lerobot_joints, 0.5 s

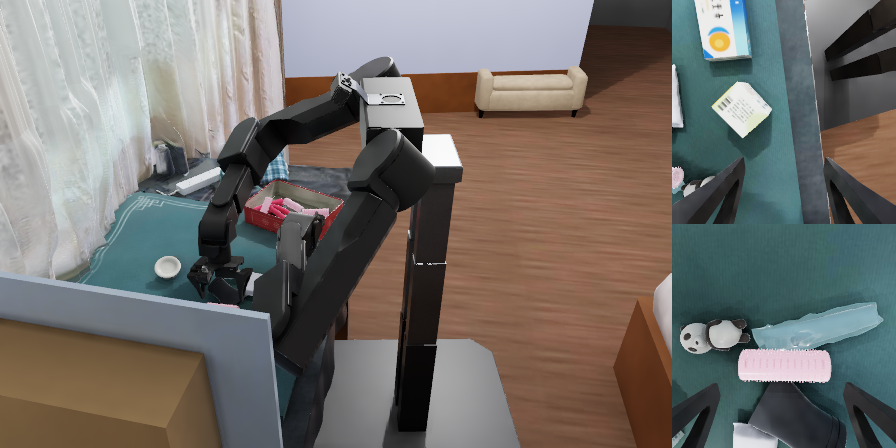R joints -61 9 93 -83 -66 2 65, 494 89 55, -1 26 -97, 98 -20 -6, 95. L joints 46 -43 -85 133 50 -21 -78, 283 90 117, -8 -25 -96, -95 31 -1, 61. Torso joints 80. Base. Camera 236 1223 1035, -1 -83 -56, -100 1 0
{"right_j1.pos": -61.4, "right_j2.pos": 9.3, "right_j3.pos": 93.1, "right_j4.pos": -82.8, "right_j5.pos": -65.7, "right_j6.pos": 2.3, "right_j7.pos": 65.0, "right_grip.pos": 95, "left_j1.pos": 46.0, "left_j2.pos": -42.8, "left_j3.pos": -84.8, "left_j4.pos": 133.0, "left_j5.pos": 50.1, "left_j6.pos": -20.6, "left_j7.pos": -77.7, "left_grip.pos": 61, "t1.pos": 80.0, "forward.pos": 0.0, "left.pos": 0.0, "turn_left.pos": 0.0}

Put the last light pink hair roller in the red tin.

{"right_j1.pos": -59.8, "right_j2.pos": 7.7, "right_j3.pos": 94.3, "right_j4.pos": -79.1, "right_j5.pos": -64.3, "right_j6.pos": 3.0, "right_j7.pos": 62.7, "right_grip.pos": 96, "left_j1.pos": 46.0, "left_j2.pos": -42.8, "left_j3.pos": -84.8, "left_j4.pos": 133.0, "left_j5.pos": 50.1, "left_j6.pos": -20.6, "left_j7.pos": -77.7, "left_grip.pos": 62, "t1.pos": 80.0, "forward.pos": 0.0, "left.pos": 0.0, "turn_left.pos": 0.0}
